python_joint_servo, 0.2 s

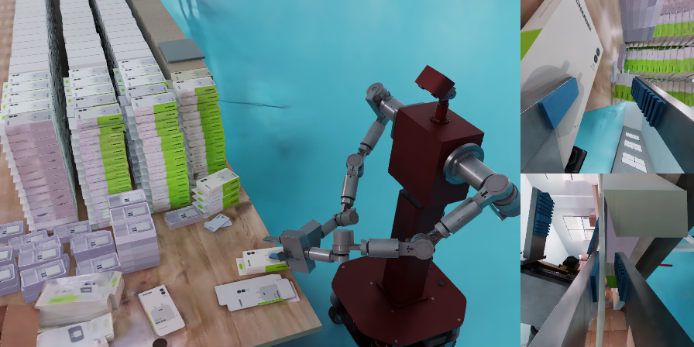R joints 143 -115 -25 20 131 43 -127, 578 45 29, 91 41 -1, -1 0 -100, 15. L joints -139 -94 136 -40 -90 28 -24, 632 19 74, 51 -78 -36, 19 -31 93, 63. Torso joints 23. Base. Head 0 54. Camera 1155 1297 1339, -29 -77 -56, -94 35 0
right.servo_j([2.490, -2.003, -0.438, 0.346, 2.280, 0.756, -2.215])
right.gripper.move(0.015)
left.servo_j([-2.422, -1.648, 2.375, -0.703, -1.566, 0.482, -0.423])
left.gripper.move(0.063)
torso.move(0.023)
base.move(0.000, 0.000, 0.000)
head.move(0.000, 0.947)

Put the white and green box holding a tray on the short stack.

right.servo_j([2.509, -1.976, -0.445, 0.414, 2.318, 0.781, -2.257])
right.gripper.move(0.000)
left.servo_j([-2.429, -1.650, 2.374, -0.690, -1.567, 0.496, -0.424])
left.gripper.move(0.064)
